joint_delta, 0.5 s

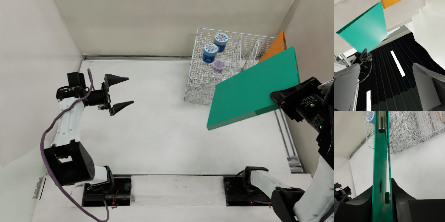R joints -5 60 121 -86 -5 43, 167 -278 463, 90 1 -43, -30 -71 -64, 14. L joints 13 80 69 -54 74 -95, 294 194 313, 32 -91 -25, 91 23 35, 88. Camera -170 42 953, 51 0 -86, -1 -100 -1

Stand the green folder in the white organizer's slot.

R465605617634537283486 L500500500505500497501
